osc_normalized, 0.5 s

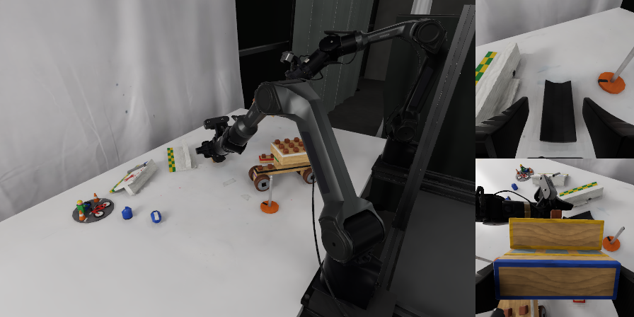R 356 -94 234, 48 60 -64, 62 -75 -23, 95. L 521 14 60, 70 -51 -50, -57 -82 4, 63. Camera -47 715 497, 50 -73 -47, -83 -56 0

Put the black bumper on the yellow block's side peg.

[0.000, 0.000, 0.000, 0.000, 0.000, 0.000, -0.08, 0.046, -0.040, -0.108, 0.000, 0.000, 0.000, -0.27]
